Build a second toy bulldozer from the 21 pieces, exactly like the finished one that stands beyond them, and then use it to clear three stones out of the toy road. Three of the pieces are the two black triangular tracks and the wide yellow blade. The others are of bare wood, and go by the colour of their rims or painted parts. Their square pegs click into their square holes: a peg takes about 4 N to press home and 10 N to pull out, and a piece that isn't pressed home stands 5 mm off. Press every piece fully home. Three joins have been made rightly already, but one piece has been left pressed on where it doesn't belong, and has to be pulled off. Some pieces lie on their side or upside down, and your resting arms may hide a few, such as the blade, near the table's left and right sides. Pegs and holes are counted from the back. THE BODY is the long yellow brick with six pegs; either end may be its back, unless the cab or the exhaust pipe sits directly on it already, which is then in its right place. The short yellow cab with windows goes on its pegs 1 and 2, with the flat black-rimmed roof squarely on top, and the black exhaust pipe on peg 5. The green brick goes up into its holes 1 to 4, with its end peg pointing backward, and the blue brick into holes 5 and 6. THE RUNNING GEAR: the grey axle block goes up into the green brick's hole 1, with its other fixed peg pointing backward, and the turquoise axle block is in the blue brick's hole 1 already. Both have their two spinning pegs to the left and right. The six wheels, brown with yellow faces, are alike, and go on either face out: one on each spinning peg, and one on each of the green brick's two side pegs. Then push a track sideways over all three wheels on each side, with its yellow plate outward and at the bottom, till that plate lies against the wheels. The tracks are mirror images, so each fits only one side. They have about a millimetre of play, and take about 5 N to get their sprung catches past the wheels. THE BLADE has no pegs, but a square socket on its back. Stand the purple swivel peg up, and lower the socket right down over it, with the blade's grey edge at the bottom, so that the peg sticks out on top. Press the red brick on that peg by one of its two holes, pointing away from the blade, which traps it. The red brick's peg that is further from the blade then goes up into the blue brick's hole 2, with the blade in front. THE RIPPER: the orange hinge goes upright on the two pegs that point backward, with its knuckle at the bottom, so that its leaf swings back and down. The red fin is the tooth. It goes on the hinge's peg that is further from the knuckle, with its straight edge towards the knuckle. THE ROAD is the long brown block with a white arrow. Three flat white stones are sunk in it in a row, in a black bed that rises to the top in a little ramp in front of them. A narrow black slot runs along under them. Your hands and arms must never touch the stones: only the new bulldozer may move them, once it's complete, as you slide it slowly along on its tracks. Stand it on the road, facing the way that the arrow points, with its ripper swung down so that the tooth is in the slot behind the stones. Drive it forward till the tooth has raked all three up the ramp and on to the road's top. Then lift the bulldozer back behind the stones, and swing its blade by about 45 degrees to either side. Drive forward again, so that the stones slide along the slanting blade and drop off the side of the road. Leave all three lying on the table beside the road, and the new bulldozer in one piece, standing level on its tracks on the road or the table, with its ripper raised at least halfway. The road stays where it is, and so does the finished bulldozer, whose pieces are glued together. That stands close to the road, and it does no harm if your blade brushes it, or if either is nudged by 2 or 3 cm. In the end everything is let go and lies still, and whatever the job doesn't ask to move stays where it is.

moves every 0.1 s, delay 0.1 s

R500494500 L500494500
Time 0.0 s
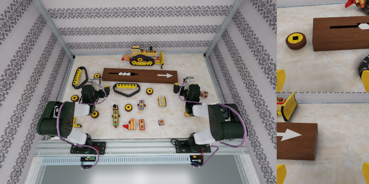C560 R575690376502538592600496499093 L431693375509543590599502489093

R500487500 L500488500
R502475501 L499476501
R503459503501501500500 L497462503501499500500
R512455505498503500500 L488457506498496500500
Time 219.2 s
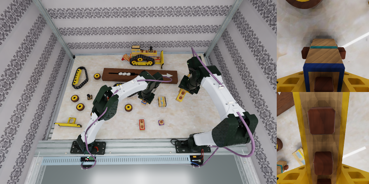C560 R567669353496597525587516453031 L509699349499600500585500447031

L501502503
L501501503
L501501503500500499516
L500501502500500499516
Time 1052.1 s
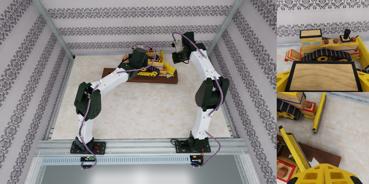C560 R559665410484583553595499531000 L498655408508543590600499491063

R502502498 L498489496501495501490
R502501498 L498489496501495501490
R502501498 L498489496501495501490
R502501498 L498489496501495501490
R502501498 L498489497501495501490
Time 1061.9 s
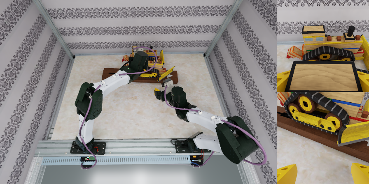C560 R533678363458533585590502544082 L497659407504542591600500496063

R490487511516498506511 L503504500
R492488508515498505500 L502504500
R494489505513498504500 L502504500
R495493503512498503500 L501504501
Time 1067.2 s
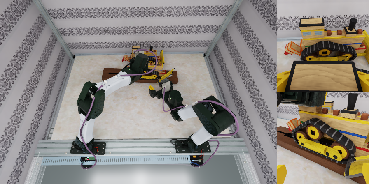C560 R528678369455511588589500546092 L498664407503543590600500496063

R500498499 L499515499
R500498499 L498515499
R500498499 L498514499
R500498499 L499514499
R500498499 L500513498498502501490
R500498499 L500513498498502501490
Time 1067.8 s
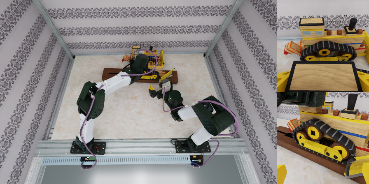C560 R528678369455511588589500546092 L498664407503543590600500496063

L500514498498502501490
R500498500 L499513499498502501490
R500498500 L499513499497502501490
R500498500 L499513498497502501490
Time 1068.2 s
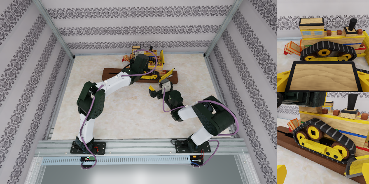C560 R528678369455511588589500546092 L498664407504543590600500496063

R500498500 L500513498497502501490
L500513498497502501490
L500513498497502501490
L500513498497502501490
L500513498497502501490
L500513498497502501490
L500512498497502502490
L500511498497502502490
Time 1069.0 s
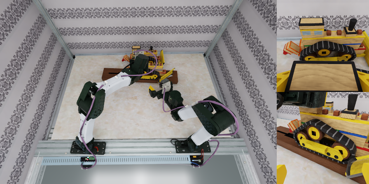C560 R528678369455511588589500546092 L498665407504542591600499496063

L499511498497502502490
L499511498497502503490
L499510497497502503490
L499510497497501503490
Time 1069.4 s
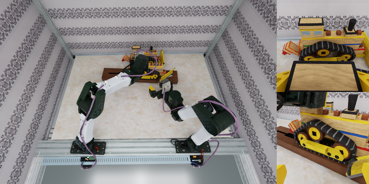C560 R528678369455511588589500546092 L498665407504542591600498496063

L499510497497501503490
L499507498497501502490
L500504499498501501490
L500504499498501501530
L500504499498501502531
L499505498498501502526
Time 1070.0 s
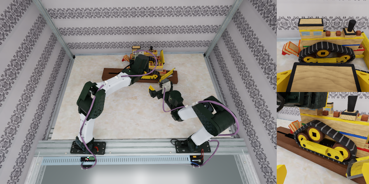C560 R528678369455511588589500546092 L499664408506540592600495496079

L496514495494501507500
L494520493492501510500
L493523492490502511500
L493524491490502512500
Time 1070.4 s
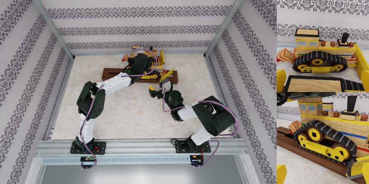C560 R528678369455511588589500546092 L500660409508534594599489496092

L493525491489501512500
L492525491489501512500
L492522484489502512500
L492519477489502512500
L491511465489502512500
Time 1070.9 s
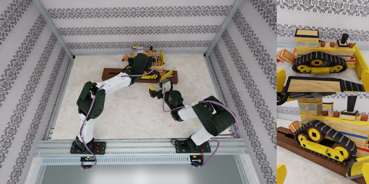C560 R528678369455511588589500546092 L500659409508533594599488496092

L488504455490501512500
L490485460493501508500
L489473470495501505500
L485468483495500503500
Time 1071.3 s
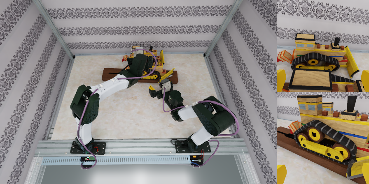C560 R528678369455511588589500546092 L501647401513528595598481492092

L484467489495500503500
L485464490496501503500
L483464490496501502500
L480464489496502503500
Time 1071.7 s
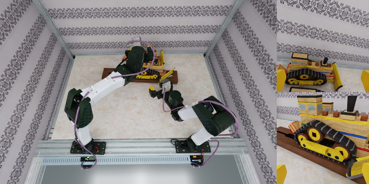C560 R528678369455511588589500546092 L500626399515516598595469490092

L480464489496502503500
L479466488495503502460
L479468488494504502460
L479491497486507501460
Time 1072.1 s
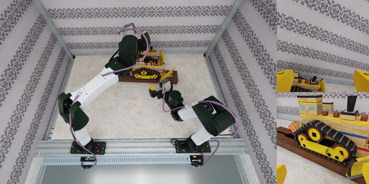C560 R528678369455511588589500546092 L495603397518502598589457485053

L480512505479510502460
L483538511472512502460
L488558513467513503476
L495578513462514504494
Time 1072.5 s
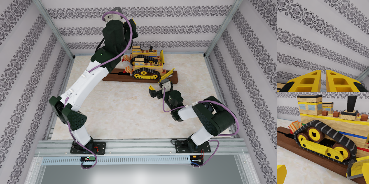C560 R528678369455511588589500546092 L487590399524500597582446479003

L503582511465511508500
L507581507469508512500
L508574502474506514500
L500572504473506510500
